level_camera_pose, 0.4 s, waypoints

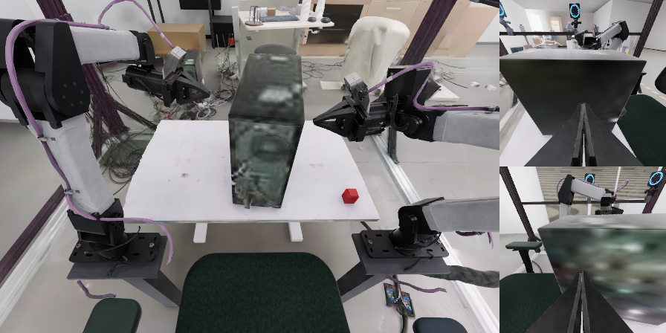R 166 291 407, -99 11 -3, -3 1 100, 0. L -110 277 500, 98 13 -17, -17 -1 -99, 0. Camera 565, 1 74 67, 100 -2 0
R542573352401511497497501600000 L472569375598513483483499401000

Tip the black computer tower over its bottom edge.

R541571359401512507508502600000
